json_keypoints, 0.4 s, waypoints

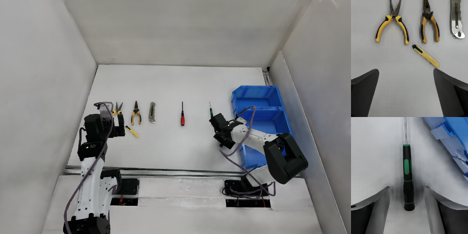R 238 -228 21, 40 -34 -86, -65 -76 -1, 53. L 245 325 167, 83 1 -56, 1 -100 0, 88. Camera -165 34 972, 50 0 -87, 1 -100 1
{"right": {"points": [191.0, -188.2, 124.0, 262.3, -200.8, 21.6, 214.7, -256.0, 21.2]}, "left": {"points": [145.7, 324.2, 234.0, 245.7, 271.2, 166.6, 244.3, 379.7, 166.6]}}

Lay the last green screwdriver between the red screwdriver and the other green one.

{"right": {"points": [184.9, -189.8, 114.3, 256.3, -203.3, 12.0, 208.7, -259.0, 12.4]}, "left": {"points": [145.7, 324.0, 234.0, 245.3, 270.7, 166.2, 244.0, 379.9, 166.3]}}
